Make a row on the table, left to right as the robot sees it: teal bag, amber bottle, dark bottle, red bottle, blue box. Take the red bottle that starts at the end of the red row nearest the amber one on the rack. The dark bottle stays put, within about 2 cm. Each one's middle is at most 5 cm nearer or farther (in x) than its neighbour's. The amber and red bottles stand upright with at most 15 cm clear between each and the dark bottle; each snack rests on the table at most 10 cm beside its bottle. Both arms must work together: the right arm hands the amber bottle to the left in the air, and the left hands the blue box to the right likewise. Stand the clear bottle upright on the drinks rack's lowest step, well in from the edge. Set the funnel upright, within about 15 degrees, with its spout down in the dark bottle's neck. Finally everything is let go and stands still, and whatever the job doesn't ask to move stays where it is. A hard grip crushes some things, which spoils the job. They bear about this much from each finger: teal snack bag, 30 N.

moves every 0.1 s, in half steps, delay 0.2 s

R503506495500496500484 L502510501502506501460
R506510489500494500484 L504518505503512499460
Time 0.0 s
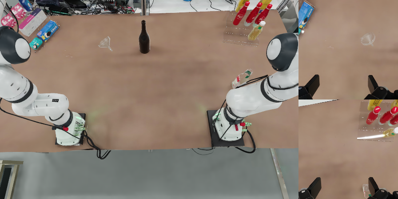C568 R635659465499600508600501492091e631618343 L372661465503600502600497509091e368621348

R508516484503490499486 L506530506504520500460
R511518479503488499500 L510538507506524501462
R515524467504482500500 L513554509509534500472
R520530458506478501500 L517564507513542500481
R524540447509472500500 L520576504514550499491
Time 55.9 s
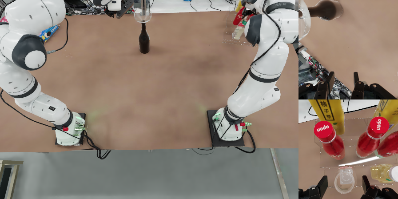C568 R680736503508594534598499480070e628633380 L446694470484593533438517423040e383624352

R493478483 L423524482505482487500
R493476483503500499500 L423526482507480488516
R494474481 L421528483507480488516
R494472481 L414534484507478488514
R495474484504500502500 L431528484507482488505
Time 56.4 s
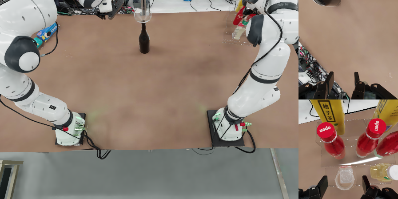C568 R680733502508593535598499480070e628631377 L430699470483593532451520415054e379621347

R496474482 L429530485507480488500
R499472481504498500500 L424532485507478488500
R500470479 L414536486507476486500
R498474483 L432530487507482488500
R500474482504498500500 L429530485507482488500
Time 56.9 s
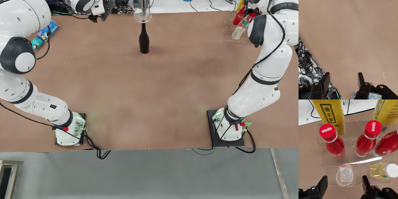C568 R680730501508593536598499480070e628630375 L417703471482593532461523411057e376620344

R506474480 L429530485508480489500
R511474479505498498500 L419534487509476487500
R509478480 L435528486508480489500
R510480481505496498500 L431528486510480489500
R513484480505496498500 L428528487510480489500
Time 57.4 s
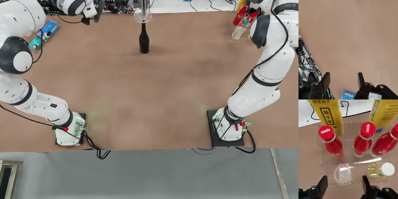C568 R682727499508592538598500480070e630628372 L402709472481593531475526407057e373619342

R519484481505496498500 L418532488510478489500
R516486483504496500500 L431526489509482491500
R517488484504494500500 L429526489511480492500
R519490485504494500500 L427528489511478492500
R524490485506494501500 L417530490513476493500
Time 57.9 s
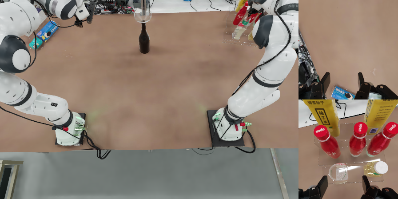C568 R685726497509592539598499480070e630627370 L389714473480593531486528405057e371619342

R517490489506496501500 L431524489513482493500
R519492490506496501500 L429526489513482493500
R516492491508496502500 L426528490513480493500
R521494491508496502500 L417530490512478495500
R516492491506496501500 L433524490512482495500
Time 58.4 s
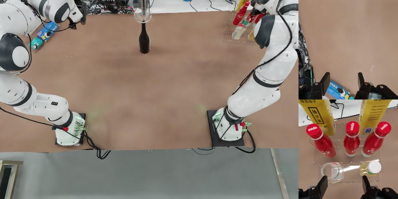C568 R690726495510591540598498481070e632627370 L374719474479592531501532405057e369619342

R516492491506496501500 L433526494512480495500
R515492492508496502500 L429530497512480495500
R518492491508496502500 L420536498512476495500
R514492494505496503500 L436532498512482495500
R514492494505494503500 L435536499512482495500
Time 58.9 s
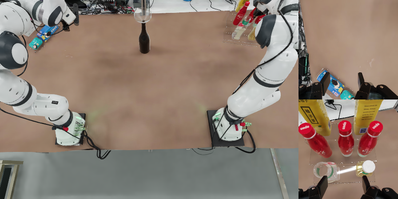C568 R694727494510590541598498481070e633627370 L361723474476592532512535407057e368619343

R514492494508494502500 L432536500512480495500
R517494493508494502500 L423538500512476495500
R514494494506496501500 L439532500512482495500
R514494494506496501500 L436532500512482495500
R514494496506496501500 L434534501512480495500
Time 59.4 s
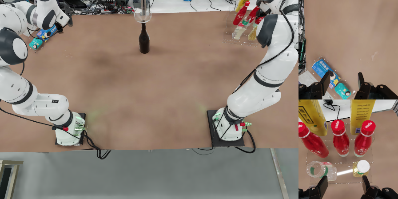C568 R698727492509590543598499482070e634627370 L346728475472591531525538411057e366620347

R516494495506496501500 L422536502514478496500
R514494496506496501500 L438530501512482495500
R515494497506496501500 L436532505512482495500
R514494499506496501500 L433532507514480496500
R517496498507496499500 L423534509514476496500
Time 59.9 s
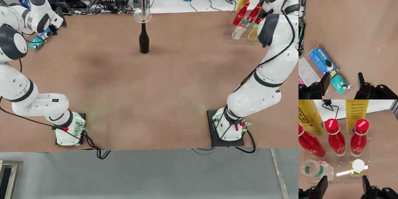C568 R701727491509589544598499482070e635627370 L332734475469590531537541417057e363622351

R513496500507496499500 L438528510513482498500
R513496500505498498500 L435530511513480498500
R512496499 L432530514514480496500
R514496499 L422532515514476496500
R513498500504496500500 L437528512514482496500
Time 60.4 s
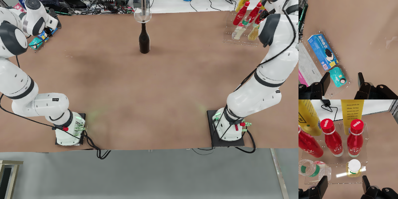C568 R703727490509589545598499482070e636627370 L319739476465589530546545423057e361624356

R514498499504496500500 L434530513513482498500
R514498499504496500500 L433534515513480498500
R516498499504496500500 L424536516515476497500
R511498501 L440530516513482498500
R510500503 L437536516513482498500
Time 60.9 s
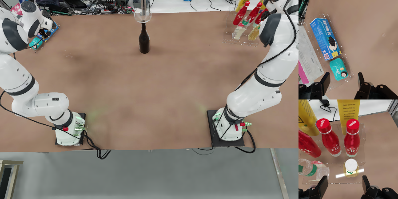C568 R706727489509588546599499483070e636627370 L303745477460587529557548433057e358628363

R510500503 L434540517513480498500
R510500503504498500500 L426544520515476497500
R510500503 L441538518514482499500
R510498503 L441548521514480499500
R510498503 L446554521514480499500
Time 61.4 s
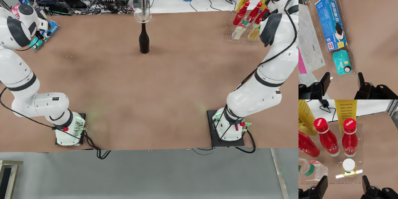C568 R707728489508588547599500483070e637627370 L292750478456586527564551442057e355632370

R509498505 L449558523514478499500
R509498505 L458552523513482498500
R508500506 L470548523513486498500
R506500506 L479540523510488498500
R506498506 L483536518510490498500
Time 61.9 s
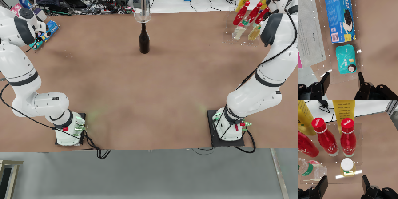C568 R708728488508588547598500483070e637627370 L282759480452584524570554452057e353639378

R506498506 L489530517510492498500
R505498507 L493526514511492497500
R505498507 L494524511509494496500
R508496506 L495522509509494496500
R508496506504498497500 L494522508509494496500
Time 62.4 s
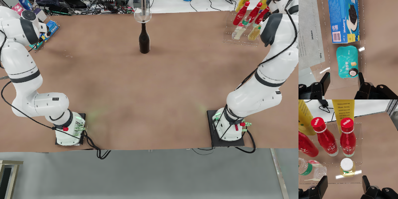C568 R709728488508588547599500483070e638627370 L278764483449583523571555457057e353644384

R508496506 L494522508509494496500
R504496505 L497518505509494496500
R503498504 L502514505509496496500
R503498504 L505510503509498496500
R503498504 L508508502507498495500
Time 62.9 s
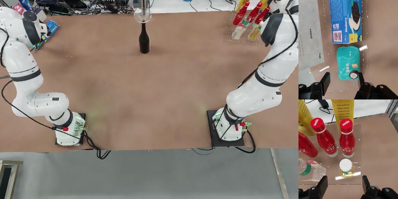C568 R709728488508587548599499484070e638627370 L276766484448583522572556459057e352646386

R503498504 L507506499507498495500
L507506499507498495500
L505506498506500494500
L506508494
L505506491
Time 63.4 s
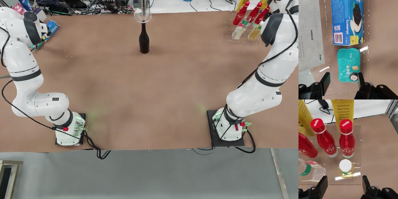C568 R710728488508587549599499484070e638627370 L277767485449582524573557461057e352647386

L504504493
L503502495
L504498497
L505498498
L505496498
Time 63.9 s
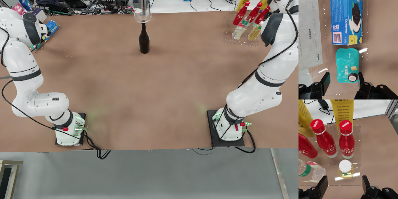C568 R710728489509587549599499484070e638627370 L277768484450583525574556462057e352647386

L504494497
L501494498
L502494496
L500496496
L500498496
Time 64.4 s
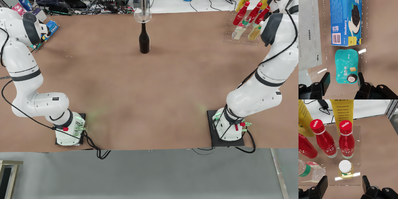C568 R710728489509587549599499484070e638627370 L277768484451583525574555462057e352647386

hold
hold
hold
hold
hold
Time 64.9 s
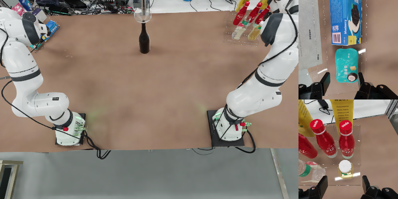C568 R710728489509587549599499484070e638627371 L277767484451583525574555461057e351647386

R499502502 L494506503
R498506504 L489512508
R500516509 L479526514499498502500
R500524513 L468538522
R505536521 L464544526
R506546528 L463548532
R509554534 L467546532
R512558538 L473544533
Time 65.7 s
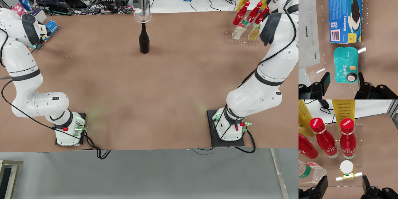C568 R709732491507587549599501484070e638629374 L275771484451584523575554462057e350649387

R513544532 L480534530
R515538528 L481532531
R513532527 L481530528
R511520522 L483526527
R510520519 L481530528
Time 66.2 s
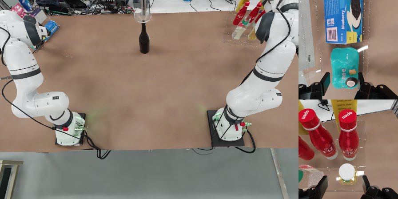C568 R709741496507587548599501484070e639634381 L272776485451584522575554461057e348653390

R510518519 L481532528
R510514515 L482528529
R509512514 L482528529
R509512514 L485526528
R509512514 L485526528
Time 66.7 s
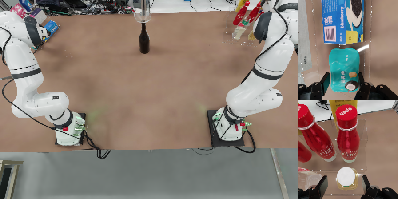C568 R710745498507587548599501484070e639637384 L270779486450584522575554462057e347656391

R509512514 L485528528
R508512511 L483532527
R508506511 L487530525
R507502508 L488526523
R506498506 L491522522
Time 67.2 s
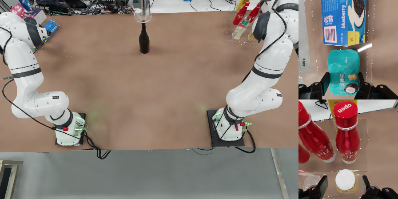C568 R710747499507587548599501484070e640638386 L269780487450584522575555462057e346658392

R506498506 L491520520
R505498503 L493520521
R504498502 L493520521
L492518519
L494514515
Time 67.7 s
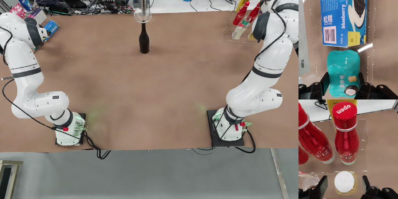C568 R711747500508587549599500484070e640639387 L269781488450584523574555462057e346659393

L495508509
L500500500
hold
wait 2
R500500500500500500460 L503496499
R500500500500500500460 L504492497
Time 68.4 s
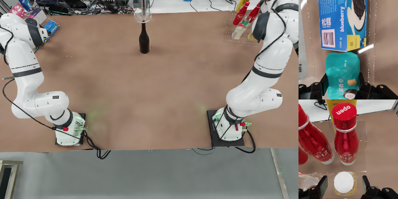C568 R711747500509587549599499484070e640639387 L268783489450583524574555461057e345660394

R500500500500500500460 L507486495
R500500500500500500460 L513480493
R500500500500500500460 L515474490
R500500500500500500463 L517468484
R500500500500500500464 L522460480
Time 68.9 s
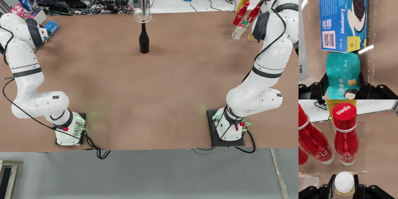C568 R711747500509587549599499484036e640639387 L269782489451583525574555461057e345660393

R500500500500500500464 L526452476
R501490498500500500464 L530444468
R501482498 L531438462
R500456496 L534436452
R500434491 L539436448
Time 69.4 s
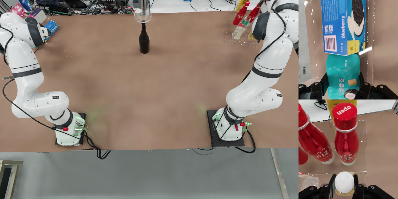C568 R711747500509587549599499484036e640639386 L271779489451583526574556461057e347657392

R498428490 L539444448
R490422481 L537454447
R483428473 L533462447496496500500
R479438466 L530468448496494500500
R477446463 L526470450497494501500
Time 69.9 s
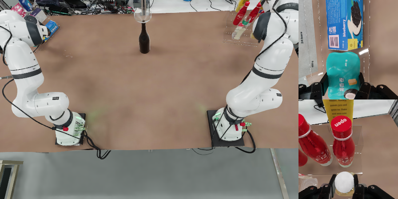C568 R713740500510586549599497484036e639637384 L275774487451583526573556460057e350652390

R476456460497500505490 L524472454497494501500
R475462462496500507490 L522472458
R475466462496500507490 L521472459
R476466465496500507490 L521472461
R476464465497502505490 L521472461
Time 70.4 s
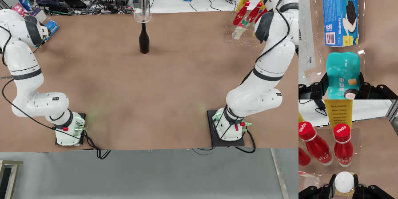C568 R713735497511586550599497485036e639634380 L277773484451584525573555460057e351650388

R477468467497502505490 L520472463
R476472472499500506490 L518472466
R477476474499500506490 L515474467
R480478478 L514476469
R482480479 L514476469
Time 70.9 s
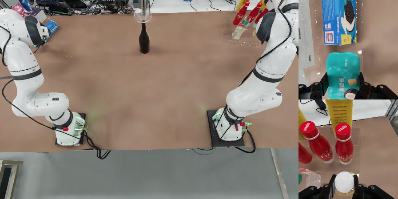C568 R712733495510586549599497484036e638632378 L277772483451584525574555460057e352649387

R481480481 L514476469
R483480482 L514478473
R487484486 L509484478
R493492492 L507492483
R497498496 L501498489
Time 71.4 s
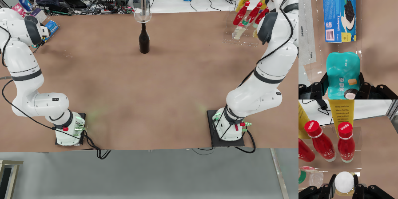C568 R710731493509587549599499485036e638630376 L279769481450583525574555461057e353646386

R502504501 L497502496
R503506504 L496504503
R503504506 L495504504
R505502507 L496502507
R506502506 L496502507
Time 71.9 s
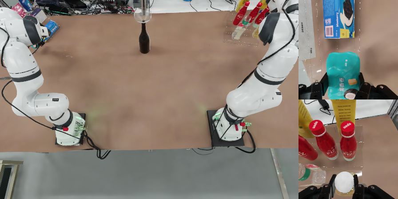C568 R709730492508587549599500485036e638629374 L279769479450584523574555462057e354645384

R506502506 L498502508
R506502506 L498502508
R506502506 L498502508
R506502506 L496502507
R506502506 L497504505
R505500507 L497504505
R505498507 L498506504
R503498506 L499504502
R503498504
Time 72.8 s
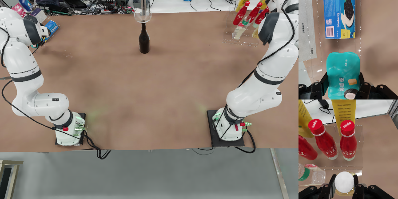C568 R709731493508587549599499485036e638629374 L279769479450583523574555461057e354645385

hold
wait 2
R493500492 L509500500501502498500
R485500485500498500490 L519500499
R463500467500492500490 L530500498501506498500
R439500448500488500490 L538498497500506500500
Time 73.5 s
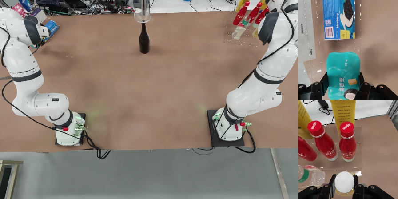C568 R710731493508587549599499484036e638629374 L280769480450583523574555461057e354645385

R419498430500482500490 L550498495500508500500
R403494419502480501490 L559498491501508498500
R396490414502478501490 L564496486503510499500
R415490426504480502490 L550492483503508499500
R410490430504480502490 L553488481504508497500
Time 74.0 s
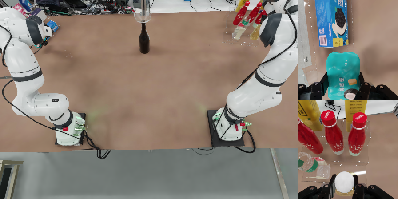C568 R699732486505588548600499491036e637625367 L288771482450583525571555457057e357645385

R406492434504480500490 L560486480504510497500
R394494435503478499490 L572486479505512496500
R406496443503480499490 L565486480505510496500
R402494446504480502490 L569488480503510495500
R399494447504482502490 L572488479503512495500
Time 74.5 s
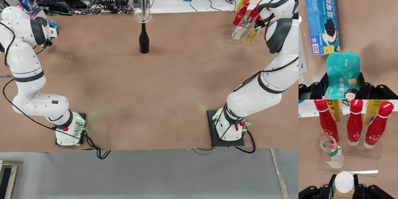C568 R687732479501588548600499500036e637621357 L296771481451583528569556454057e361644385

R392494447504480500490 L577488479503512495500
R405494452504484500490 L566488478505510496500
R402494455504484502490 L570488478505510496500
R400494454504484502490 L572488479503512495500
R393494455504482502490 L579488479503514495500
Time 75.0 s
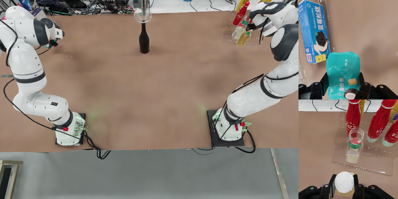C568 R672732474496588548599499510036e637619348 L307771481453583530566556450057e366641383

R409494459504484502490 L568488479503512495500
R407494458504484502490 L568488479503510495500
R404494458504484500490 L570488478503512495500
R396496457504482500490 L577488478503512495500
R411496460504486500490 L568488479503510495500
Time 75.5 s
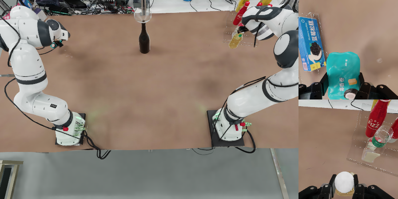C568 R657733470491588547598499519036e637618342 L318771481455583533562556446057e371640381

R409496459504484502490 L570488478503510495500
R407496458504484502490 L570490478503512495500
R399496456504482502490 L576490477501512494500
R415494460504486500490 L566490478502510492500
R413496459504486500490 L568490479502510492500
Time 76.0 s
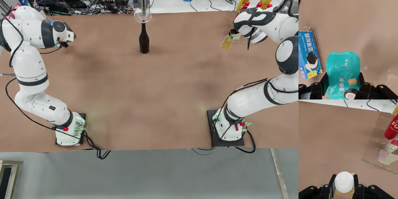C568 R641733466486588546596500528036e636618337 L329770481457582537558557442057e376639380

R411496458504484500490 L569488477501512494500
R401496457504482500490 L576488477501514494500
R417496461504486500490 L567488476501510494500
R415496460504486500490 L569490477501510494500
R413496459503484499490 L569490477501510494500
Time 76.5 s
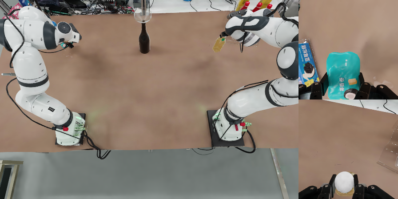C568 R625734462482587545593500537036e636617334 L341770480460583540555556438057e379638378

R406498455502482501490 L574490476501512494500
R421496461502486501490 L562490476501510494500
R419498460504486502490 L565488476500510496500
R418498459504486500490 L565488476500510496500
R410498457504484500490 L572488475500512496500
